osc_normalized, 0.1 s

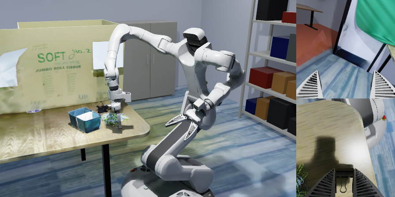R 282 -180 53, -9 4 -99, 45 89 -1, 39. L 212 266 156, 93 2 -38, 14 -94 30, 119. Base. Camera 1108 1216 816, -57 -75 -34, -80 60 0

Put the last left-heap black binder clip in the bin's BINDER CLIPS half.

[0.015, -0.003, 0.070, 0.002, -0.005, 0.001, 0.78, 0.000, 0.000, 0.000, 0.000, 0.000, 0.000, -0.98, 0.000, 0.000, 0.000]
